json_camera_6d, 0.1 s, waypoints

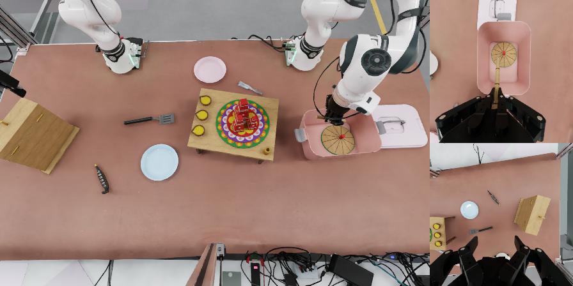R -601 -145 634, 6 34 94, -99 -10 10, 89. L 456 -101 871, 15 30 94, 10 94 -32, 12. Camera 1046, -2 -34 -94
{"right": {"position": [-0.601, -0.145, 0.634], "rotation": [-0.123, 0.934, -0.334, -0.991, -0.096, 0.097], "gripper": 0.089}, "left": {"position": [0.456, -0.101, 0.871], "rotation": [0.983, -0.147, -0.112, 0.104, 0.942, -0.320], "gripper": 0.012}}

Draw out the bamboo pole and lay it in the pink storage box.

{"right": {"position": [-0.601, -0.146, 0.634], "rotation": [-0.123, 0.934, -0.334, -0.991, -0.096, 0.097], "gripper": 0.089}, "left": {"position": [0.495, -0.105, 0.879], "rotation": [0.938, -0.202, -0.282, 0.097, 0.934, -0.344], "gripper": 0.000}}
